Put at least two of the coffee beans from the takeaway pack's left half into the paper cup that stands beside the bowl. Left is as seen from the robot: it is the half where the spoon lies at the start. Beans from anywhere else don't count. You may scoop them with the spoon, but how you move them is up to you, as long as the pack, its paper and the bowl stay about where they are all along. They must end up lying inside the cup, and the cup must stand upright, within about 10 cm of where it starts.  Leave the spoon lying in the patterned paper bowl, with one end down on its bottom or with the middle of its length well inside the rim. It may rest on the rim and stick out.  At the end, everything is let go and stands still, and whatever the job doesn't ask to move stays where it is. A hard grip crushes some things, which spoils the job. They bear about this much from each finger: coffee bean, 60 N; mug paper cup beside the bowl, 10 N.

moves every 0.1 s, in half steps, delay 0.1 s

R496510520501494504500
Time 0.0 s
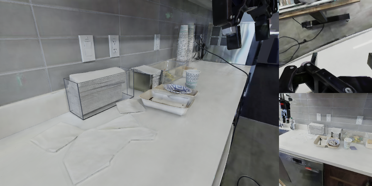C522 R553507323525595485413516454088e634437267

R491522543503488508500
R487534568503482509500
R489542586504478511500
R489544592504476511500
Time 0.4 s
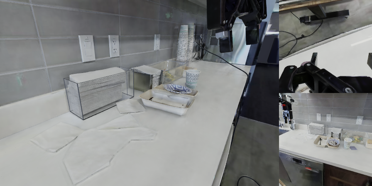C522 R551511330522597488415512448088e633437269

R490546594504474511500
R488544595504472511500
R488544595506472513500
R491530568505480509500
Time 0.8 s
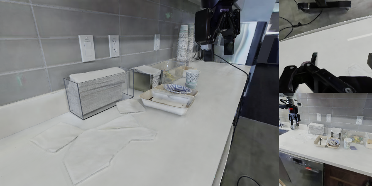C522 R548518343516598492422508439088e631436273

R493530568505480509500
R491530573505476509500
R489536586506474511500
R493530568504480507500
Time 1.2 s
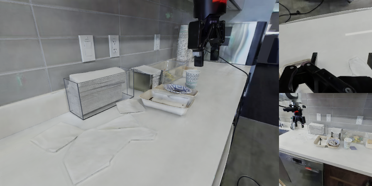C522 R546523353511599496428505431088e628436277

R493532572503480509500
R490534577505478509500
R487538587506474511500
R493530568504480507500
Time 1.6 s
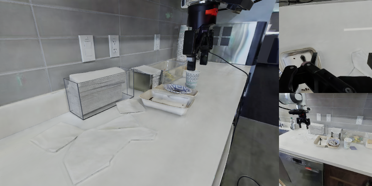C522 R544528363506600499434503425088e626436282

R493532572505480509500
R488532578505478509500
R486534589506474513500
R490526571505480509500
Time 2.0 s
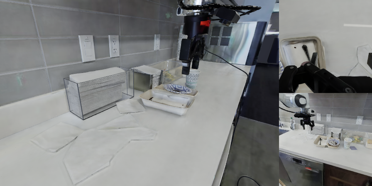C522 R543534373501600502442502418088e623436287

R487528574503480509500
R480528578504478511500
R475532589503474514500
R479524570501480510500
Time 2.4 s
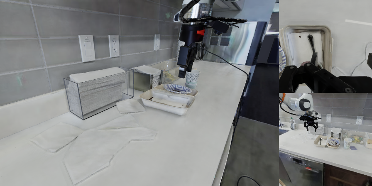C522 R542539382496600505451502413088e620437292

R480526572501482510500
R477524571502482512500
R477522569502482512500
R482522565501482510500
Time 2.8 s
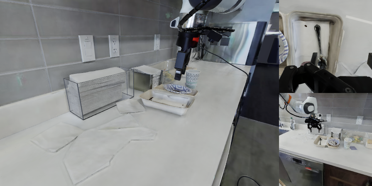C522 R540543391491599505458501409088e616439298

R484516554501486508500
R484512547501488508500
R484508541501490508500
R485506537503490508500
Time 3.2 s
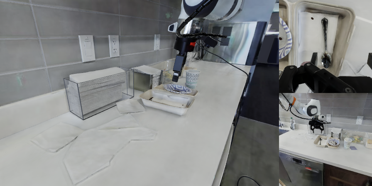C522 R539546397488599505463500407088e614441303

R488504534502492506500
R489504531502492506500
R489504531500492506500
R490504533500492506500
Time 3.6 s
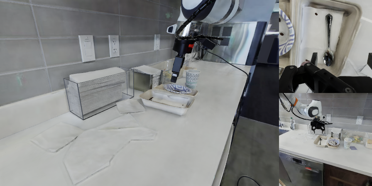C522 R538548400486599505467501406088e613441305

R491502528500494506500
R493498523
R493496517
R494494515
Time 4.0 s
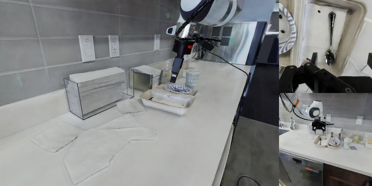C522 R537549402485599505468500405088e612442307

R494494513
R494494513
R496496512
R497498509
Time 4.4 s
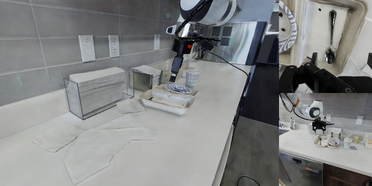C522 R537548403484599505469500405088e612442307

R499500504
hold
hold
hold
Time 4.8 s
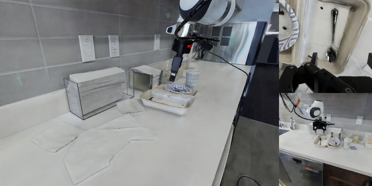C522 R537548404483598505469500405088e611443308

hold
R496520499499500498460
R492540503499500498460
R487568504500500500460
R482588508502500499460
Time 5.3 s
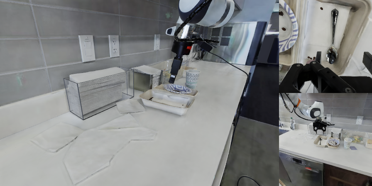C522 R536551404484599505469500405066e610444310

R482586504502500499462
R481588500500500500471
R483578499500500500480
R483568499500500500489
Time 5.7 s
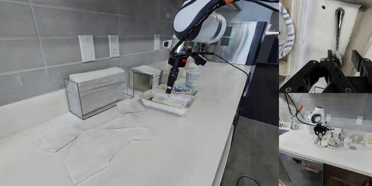C522 R534565406484599505469500405030e606447315

R485552499
R485542499
R485534499
R485528499
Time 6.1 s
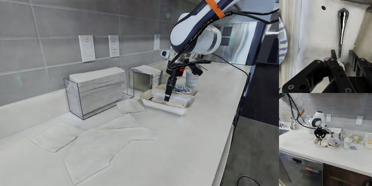C522 R534573406484599505469500405028e604450319

R485524499
R487516498
R487514498
R487514498
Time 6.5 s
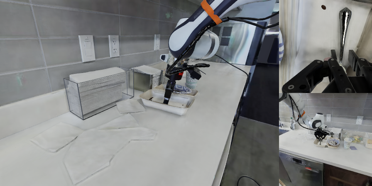C522 R533576406484599505469500405028e602452320

R487516498
R486518496
R488514496
R488508496
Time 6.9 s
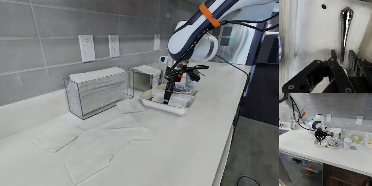C522 R532578407484599505469500405028e602452321

R491504497
R491500497
R491498497
R491500497
R492500496
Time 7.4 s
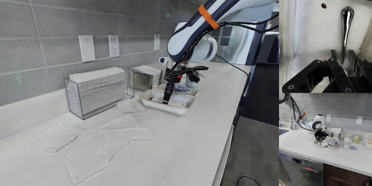C522 R532579407484599505469500405028e601453322

R495500497
hold
hold
hold
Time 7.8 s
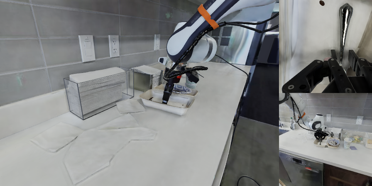C522 R531579406484599505469500405028e601453322

hold
R500500500500502500472
R500500500500502500472
R502500499500502500476
R502500499500502500485
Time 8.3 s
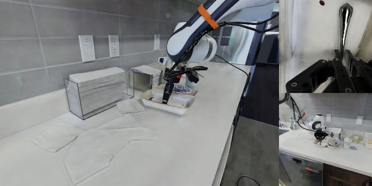C522 R531579406484599505469500405007e601453322

R502500499500502500493
R502500499500502500493
R502500499500502500493
hold
hold
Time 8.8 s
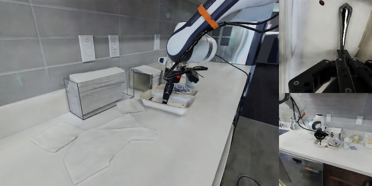C522 R531579406484599505468500405007e601453322

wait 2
R501476497
R501454497
R507412502
R512374504
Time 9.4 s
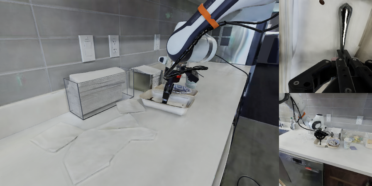C522 R530576407483598506468500405006e602452320

R534376520496504493493
R556394536493510485493
R570426546492512482493
R578462556490514478493
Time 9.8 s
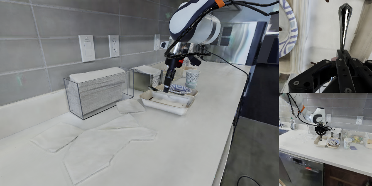C522 R535560411486599505464499407006e605449318

R578486562490516478493
R578498569490516476493
R555504556492512482493
R553506558492512482493
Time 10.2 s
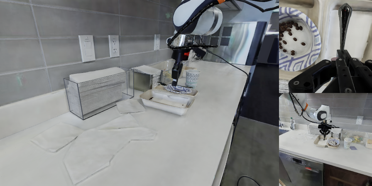C522 R546558419494600501456498410006e606450321

R557504563491512480493
R568502570490514478493
R553500558494510481493
R556506561492512482493
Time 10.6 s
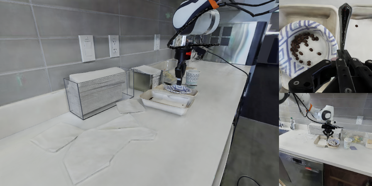C522 R554559426501600497450498413006e604455326

R558512561490514478493
R562514566490514478493
R548510556494510481493
R533524542496506487493
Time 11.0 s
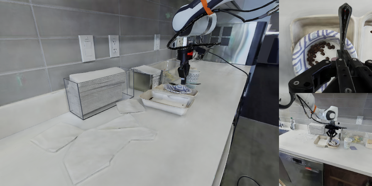C522 R561562433507599493445499417006e603460332

R522530527497504491493
R516534516497502492493
R515530514499500492493
R513524515500500494493
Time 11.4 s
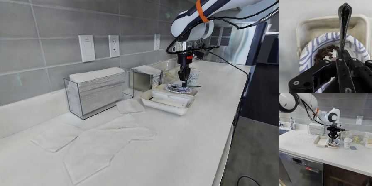C522 R562568435509599491443498418006e602464336

R512512517502500493493
R512510517
R512508517
R511512515
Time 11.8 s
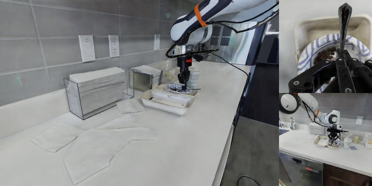C522 R563571435510599491443498418006e601465337

R511514515
R511512513
R511508513
R513502513
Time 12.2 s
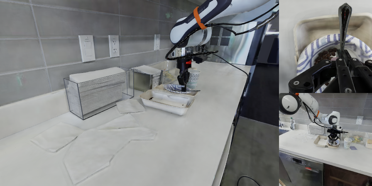C522 R562572436510599491443498418006e601466337

R512502511
R512502511
R512502511
R510502509
R507502508
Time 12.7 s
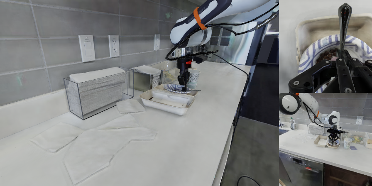C522 R563572436512599492443500418006e601466337

R504502505
hold
hold
hold
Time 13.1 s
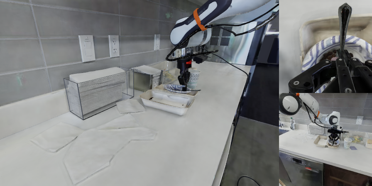C522 R564573438512599493443501418006e601467338

R499500496
R498500494
R498500494
R498498494498500501515
R498498494498500501515
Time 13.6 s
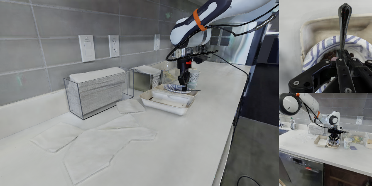C522 R564573438512599493443501418007e601467338

R498498494498500501514
R497496499501500502506
R498494501
R498494501
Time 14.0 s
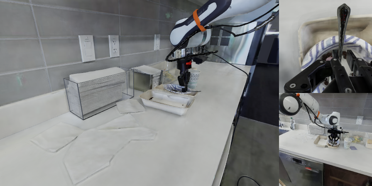C522 R564573437512599492443501418021e601467338

R498494501
R498494501
R500496500
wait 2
R499474498
R499452498
R477428493501500502523
R454412484499500504523
R429436477499500504520
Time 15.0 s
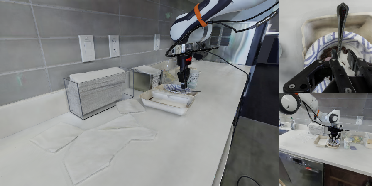C522 R562565438511599494444501417033e601465336

R413468472502500506511
R408498472502500506500
R406516472501500504500
R406522479502500506500
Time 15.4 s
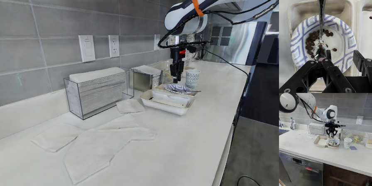C522 R548560433507600495444500417044e599464334

R406526485504500507500
R408526491504500507500
R416526495504500507500
R426524500504500505500
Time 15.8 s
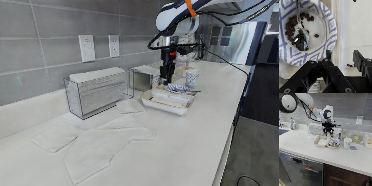C522 R535561429504600497445500417044e596465333

R437522502
R451520504
R458518506503500503500
R463518508
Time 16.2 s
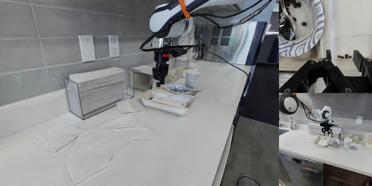C522 R527562428502600498445500416044e593467333

R466516507
R470516506
R470516506
R470516506501502502500
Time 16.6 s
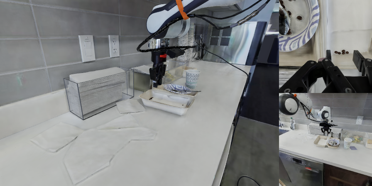C522 R524563428501600499445500416044e592468333

R470516506
R477516506
R484516508
R487514506
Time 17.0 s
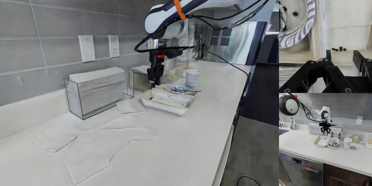C522 R522563427501600499445500417044e591469333

R490514508
R490514508
R490514508
R493510504
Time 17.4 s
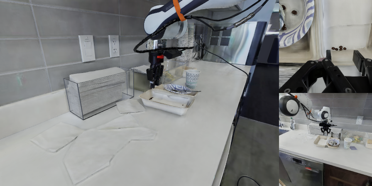C522 R521564428500600499445500417044e591469334

R497504503
R499500503
R503496501
R504496501
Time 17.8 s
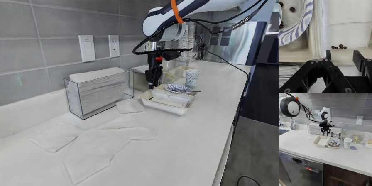C522 R520565428500600499445500417044e590471335

R504498499
R504498499
R503498497
R503498497
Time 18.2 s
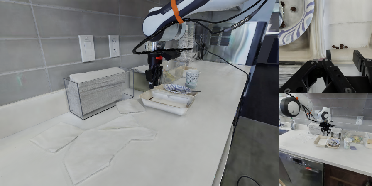C522 R520565429501600500444500417044e590471335

R503498497
R503500497
R503500497
R503500497
R503500497
R503500497
R503500497
R503500497
R503500497
R503500495
R501522489
R497542484500502500500
R495542485
R493548492
R493546498
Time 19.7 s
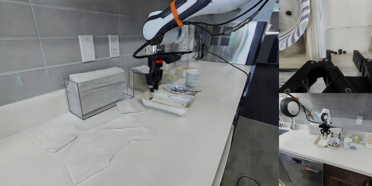C522 R521570426502600498444499417044e590471334

R492544503
R491542505
R490534508
R490528508
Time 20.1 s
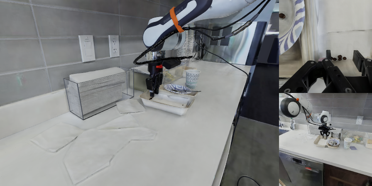C522 R521575425502600498444499417044e589472335

R489526510
R489526510
R489522510
R485522511
